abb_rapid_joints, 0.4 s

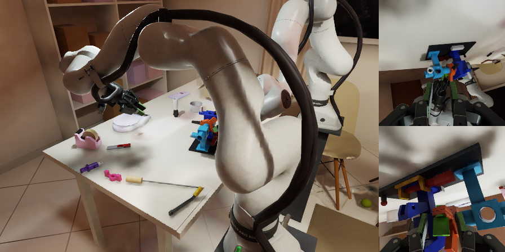R joints 52 29 22 -119 -84 121 -27, 324 48 98, 78 -3 -62, 18 97 18, 43. L joints -16 42 16 -75 -44 79 -18, 585 270 211, -51 -54 -67, 52 -81 27, 26. Camera -104 936 642, 49 -73 -48, -83 -55 -1
T_ROB_R: MoveAbsJ [52.4,28.8,22.0,-119.1,-84.0,120.9,-27.3], vmax, fine, tool0;
T_ROB_R: g_MoveTo 42.9;
T_ROB_L: MoveAbsJ [-16.0,41.7,16.4,-74.8,-44.4,78.7,-18.0], vmax, fine, tool0;
T_ROB_L: g_MoveTo 25.7;

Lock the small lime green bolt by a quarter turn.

T_ROB_R: MoveAbsJ [52.5,28.8,21.8,-119.1,-84.0,120.9,-27.2], vmax, fine, tool0;
T_ROB_R: g_MoveTo 2.3;
T_ROB_L: MoveAbsJ [-15.9,41.5,16.3,-74.9,-44.4,78.7,-18.0], vmax, fine, tool0;
T_ROB_L: g_MoveTo 25.9;
